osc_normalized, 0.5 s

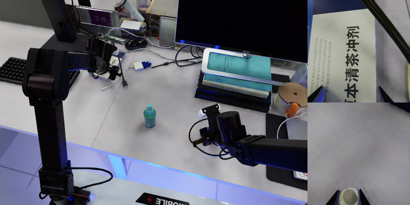R 309 -105 22, 59 38 -71, 54 -84 0, 20. L 533 348 23, 61 6 -79, -16 -97 -19, 56. Camera -121 0 725, 59 12 -80, 20 -98 0

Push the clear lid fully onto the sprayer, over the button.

[-0.003, 0.007, 0.215, -0.001, 0.004, -0.012, 1.00, 0.002, 0.002, -0.003, 0.006, -0.009, -0.008, -0.27]
